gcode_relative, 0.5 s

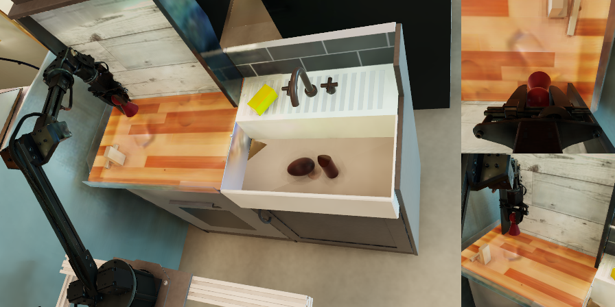R 412 211 186, 0 -1 -100, -6 100 -1, 30. Camera 21 -500 792, 34 49 -80, 23 -87 -43

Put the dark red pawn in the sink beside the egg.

G91 G1 X-1.3 Y1.1 Z1.1 A0.0 B0.1 C0.0 S0.1
